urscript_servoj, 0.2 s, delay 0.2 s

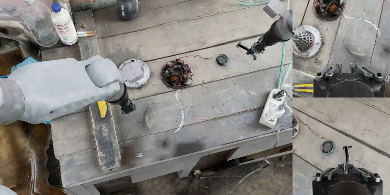R joints 31 53 -115 44 95 -24 -35, 642 -405 64, 26 16 -95, 52 -86 -1, 9. L joints -43 -71 110 -85 -86 28 13, 516 45 85, 13 -24 -96, -96 -28 -6, 22. Camera 111 87 1006, 42 -9 -90, -22 -98 0
servoj([0.5362, 0.9240, -2.0027, 0.7754, 1.6546, -0.4149, -0.6122]) # right
rq_move(231) # right
servoj([-0.7464, -1.2409, 1.9117, -1.4803, -1.5036, 0.4808, 0.2207]) # left
rq_move(201) # left

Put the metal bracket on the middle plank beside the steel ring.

servoj([0.4389, 0.9743, -1.9806, 0.6231, 1.6916, -0.4182, -0.6418]) # right
rq_move(255) # right
servoj([-0.7814, -1.2786, 1.9587, -1.6085, -1.4769, 0.5079, 0.1774]) # left
rq_move(200) # left
